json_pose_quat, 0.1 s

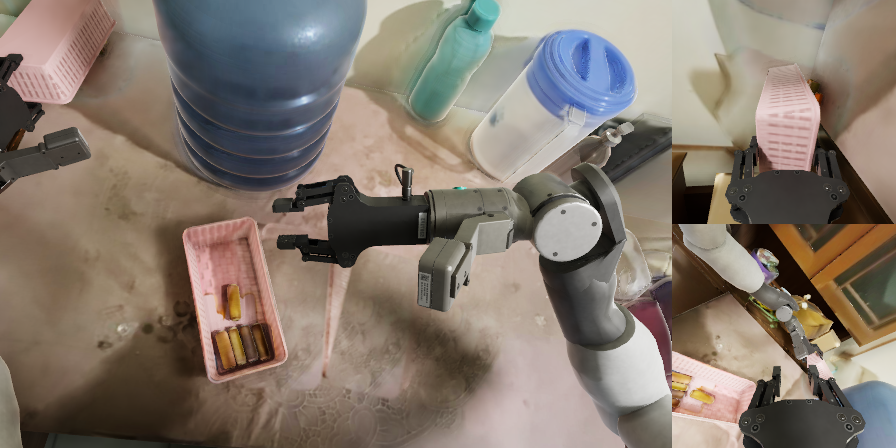R 298 200 305, -9 96 -25, 62 25 74, 33. L 549 603 113, 98 0 -17, -17 -17 -97, 59. Camera 118 219 706, 42 -15 -89, 8 -98 21
{"right": {"position": [0.298, 0.200, 0.305], "rotation": [0.237, -0.236, -0.755, -0.564], "gripper": 0.033}, "left": {"position": [0.549, 0.603, 0.113], "rotation": [0.414, -0.587, 0.492, -0.492], "gripper": 0.059}}

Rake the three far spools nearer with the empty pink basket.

{"right": {"gripper": 0.034}, "left": {"position": [0.550, 0.605, 0.112], "rotation": [0.415, -0.586, 0.493, -0.491], "gripper": 0.018}}
